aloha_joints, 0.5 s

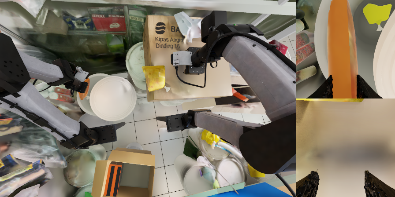R joints -6 78 54 -56 -3 -89, 253 -245 94, 16 4 -99, 98 -12 15, 52. L joints 17 130 48 -2 -8 42, 290 339 -147, 6 15 -99, -42 -90 -16, 26. Camera 57 1 564, 15 -10 -98, -15 -99 7
[0.292, 2.270, 0.846, -0.042, -0.139, 0.734, 0.28, -0.101, 1.369, 0.936, -0.978, -0.056, -1.551, 0.56]

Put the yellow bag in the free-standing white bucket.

[0.305, 2.265, 0.864, -0.151, -0.082, 0.739, 0.57, -0.152, 1.360, 0.950, -1.047, -0.051, -1.593, 0.55]
